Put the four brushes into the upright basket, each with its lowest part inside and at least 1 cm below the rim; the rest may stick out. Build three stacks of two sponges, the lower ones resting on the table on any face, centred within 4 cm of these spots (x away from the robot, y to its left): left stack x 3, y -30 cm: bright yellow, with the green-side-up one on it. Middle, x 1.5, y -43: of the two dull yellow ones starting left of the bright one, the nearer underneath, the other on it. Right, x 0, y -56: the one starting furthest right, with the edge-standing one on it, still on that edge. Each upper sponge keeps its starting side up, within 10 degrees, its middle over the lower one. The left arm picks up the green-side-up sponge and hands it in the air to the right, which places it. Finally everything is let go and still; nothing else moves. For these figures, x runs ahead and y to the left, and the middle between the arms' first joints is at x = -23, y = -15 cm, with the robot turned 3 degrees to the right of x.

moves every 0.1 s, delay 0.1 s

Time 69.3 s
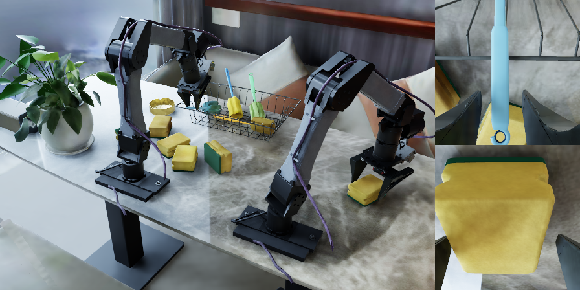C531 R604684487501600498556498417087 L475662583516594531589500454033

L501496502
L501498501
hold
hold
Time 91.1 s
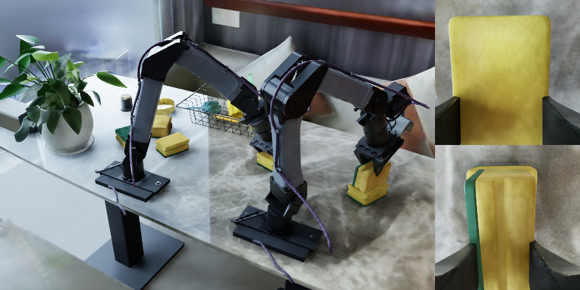C531 R607669490540589523555497417034 L540678524543579545570503428056

L513509500
L511508500
L510507500
L508506500
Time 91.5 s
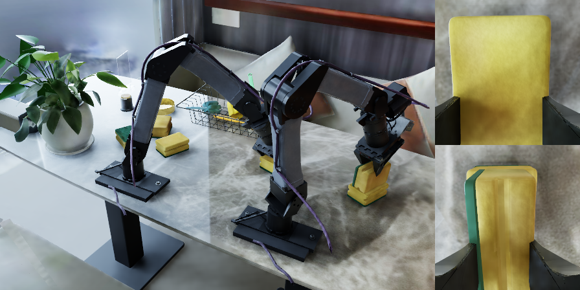C531 R607669490540589523555497417034 L541680524544578544569502428056

L507509500
L506510500
L504511500
L503509500
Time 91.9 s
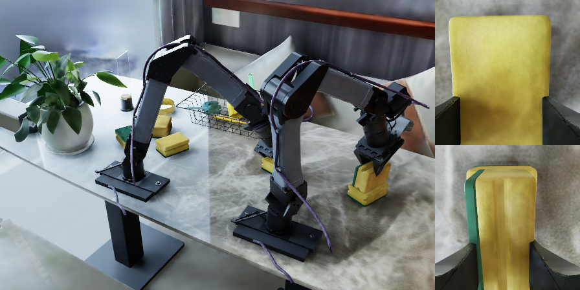C531 R607669490540589523555497417034 L543681524545578544569501428056

L501508500
L501507500500501501532
L501507500500501501532
L500507500500501502521
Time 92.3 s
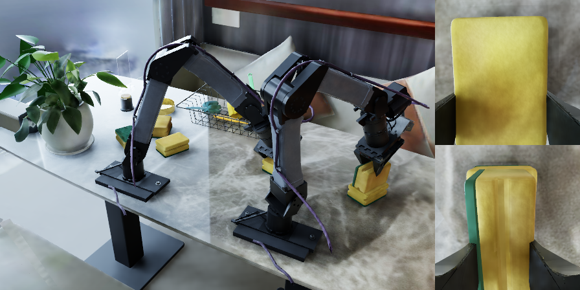C531 R607669490540589523555497417034 L543681524545577544569501428086

L500508500
L500506500
L500503500
hold
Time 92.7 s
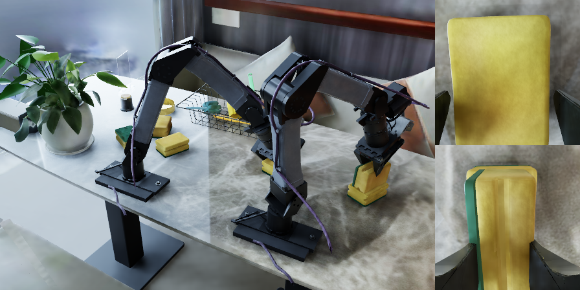C531 R607669490540589523555497417034 L543683524544578544569503427086

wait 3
L499489498
L496479496
L495464494
L501446492499500495500
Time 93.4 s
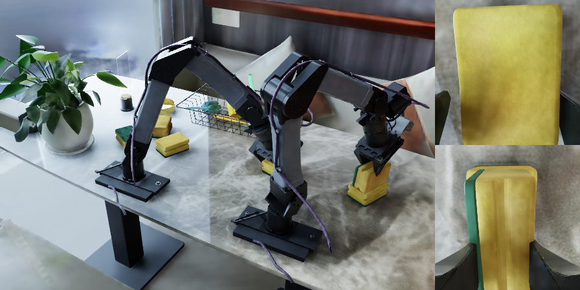C531 R607669490540589523555497417034 L538684524538581544568508427086

L501431493499499491500
L497428495498499491500
L485443500498499493500
L478457504497500494500
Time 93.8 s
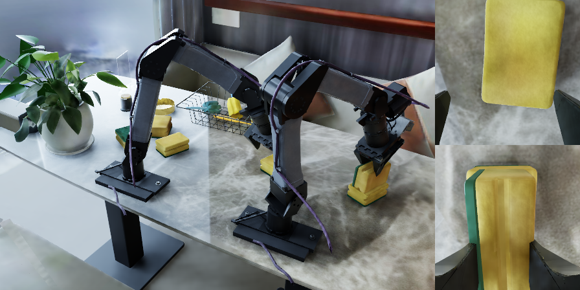C531 R607669490540589523555497417034 L535668524539581544569506428086

L470472508497500496500
L460485512
L457494513498501501500
L458497512497502502500
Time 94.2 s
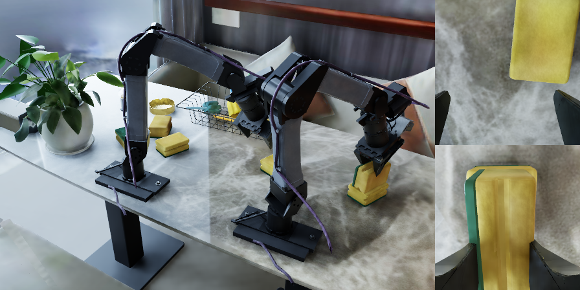C531 R607669490540589523555497417034 L525663528540581542570502428086

L460497513497502502500
L460497512497502501500
L459498511497502502500
L458499511497503502500
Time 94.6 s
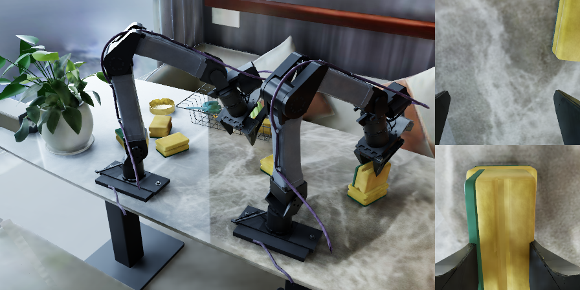C531 R607669490540589523555497417034 L512663533538583540570502429086

L459500511497503502500
L459501511497503502500
L459501510497504502500
L459502509497504502500
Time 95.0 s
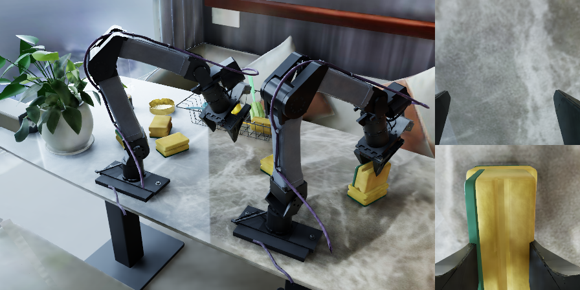C531 R607669490540589523555497417034 L499664539536585538571501430086

L460502509497504502500
L461503509497505502500
L461503509497505502500
L461504508497506502500
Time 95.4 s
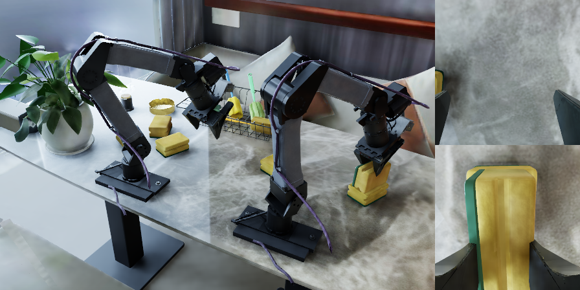C531 R607669490540589523555497417034 L486665545533587536572501431086

L462504507498506502500
L463504507498506502500
L466504506498507501500
L471504504498507500500
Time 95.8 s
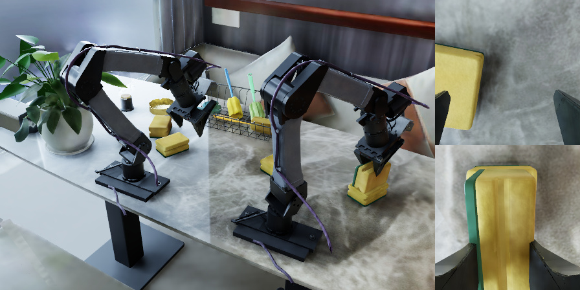C531 R607669490540589523555497417034 L472666550530589535573502432086

L481504499498507500500
L486504498499507500500
L487504498499506499500
L487503498499505499500
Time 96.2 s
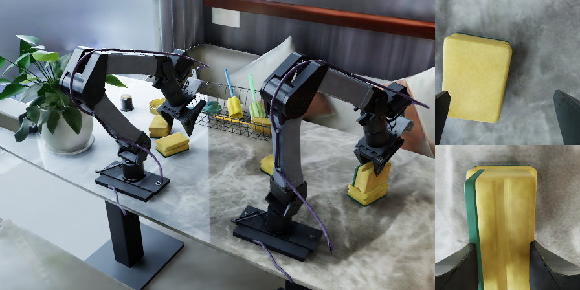C531 R607669490540589523555497417034 L466667553531589533571501430086

L490503497499504499500
L492503496499504499500
L493503496499504499500
L495502496499503499500
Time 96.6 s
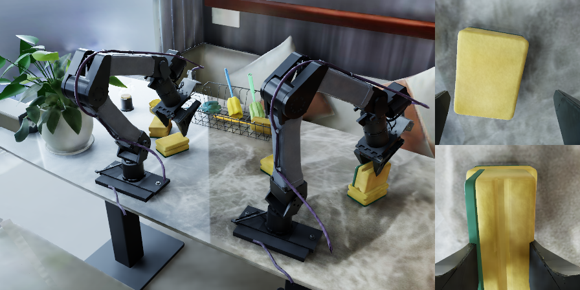C531 R607669490540589523555497417034 L462668554531590532570501429086

L496504495499503499500
L495505495
L496505495
L499502496
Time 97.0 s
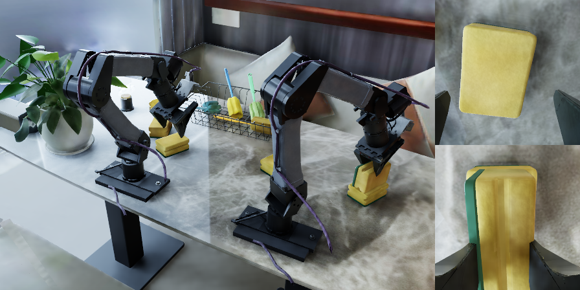C531 R607669490540589523555497417034 L460669554531590531570501428086

L501501496
L501500496
L501500496
L501500496
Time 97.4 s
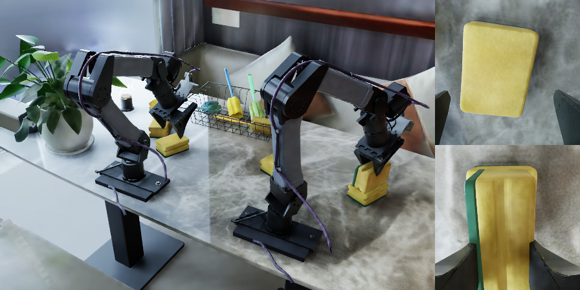C531 R607669490540589523555497417034 L460670554531590531569501428086

L501500496
L501499497
L501499498
hold
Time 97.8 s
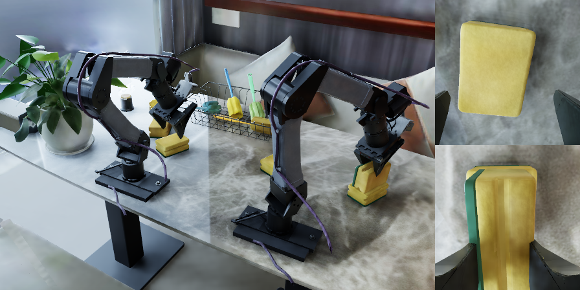C531 R607669490540589523555497417034 L461669554533589531568500427086

hold
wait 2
L497508502500504500500
L493515505499508500500
L494521505500511501500
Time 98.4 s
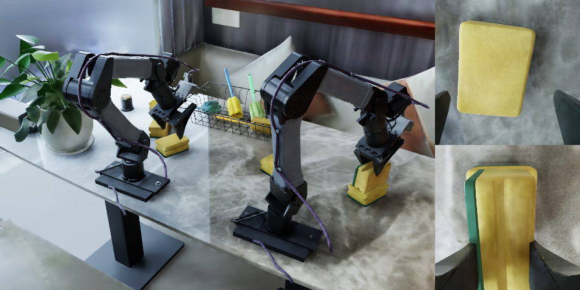C531 R607669490540589523555497417034 L459671554533589530568499426086

L498523503500514501500
L501516501500512500500
L501514501500508500500
L502512502501504499500
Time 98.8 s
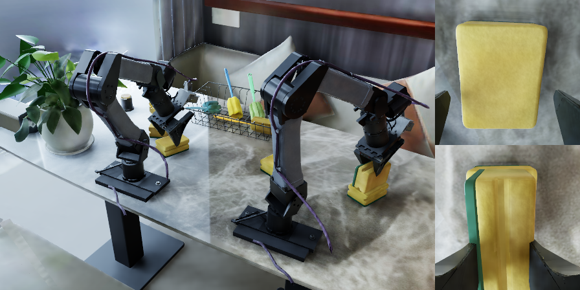C531 R607669490540589523555497417034 L458677555536590526560500420086

L502512501
L501511500
L501509501
L501509500
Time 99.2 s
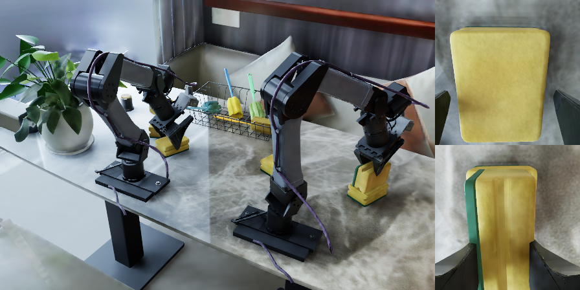C531 R607669490540589523555497417034 L459681555537589526558500419086

L501510501
L501510501
L501507500
L500504500
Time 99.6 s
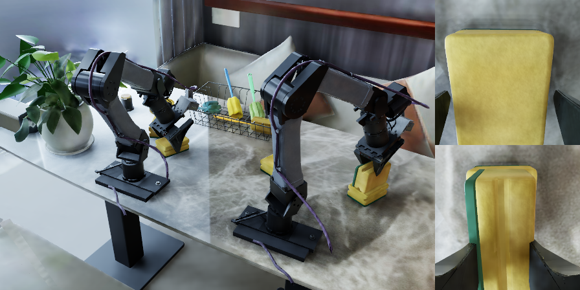C531 R607669490540589523555497417034 L459684555536589526558500419086

L501502501
L501502502
L501501502
L501501501499501500461
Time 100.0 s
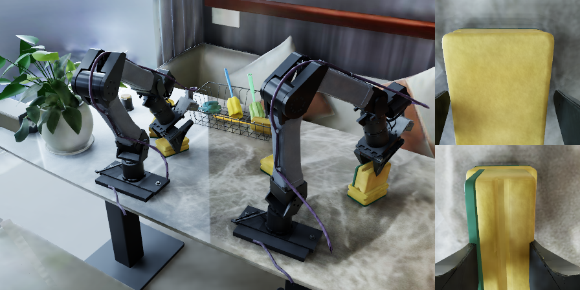C531 R607669490540589523555497417034 L459684555537589526558500419086

L501501501499500500461
L501500501500500500478
L501499502500500500492
L501499502501500500492
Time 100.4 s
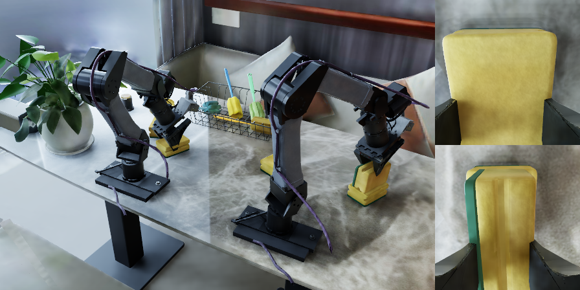C531 R607669490540589523555497417034 L459685555536590525558499419056

L501499502501500500492
L501498501
hold
hold
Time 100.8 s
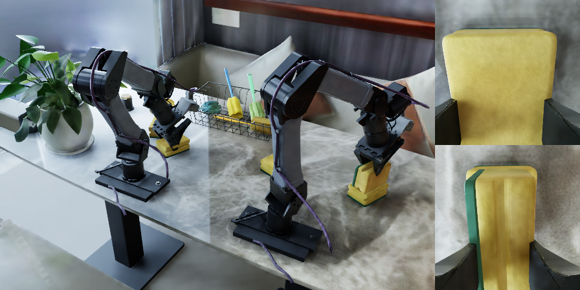C531 R607669490540589523555497417034 L459684555536590525558499419056

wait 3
L499499501
L499499501
hold
hold
R499500500500500500539
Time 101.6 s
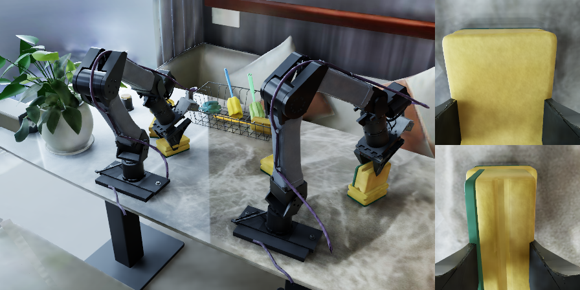C531 R607669490540589523555497417034 L459684555537590525558499419056

R500500500500500500539
R500500500500500500525
hold
hold
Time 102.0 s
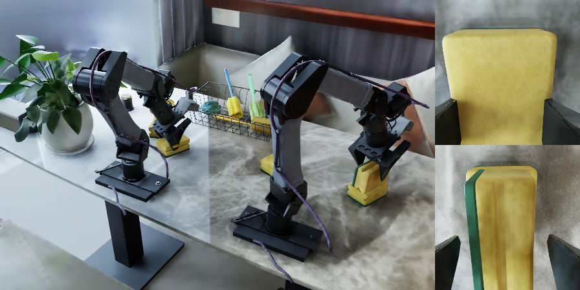C531 R607669490540589523555497417072 L459684555536590526558500419056

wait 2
R498490498 L501489500
R496480497 L502478499
R495464496 L504462502
R496454497 L507452506503500499490
R502455491501506498500 L514450503503500498490
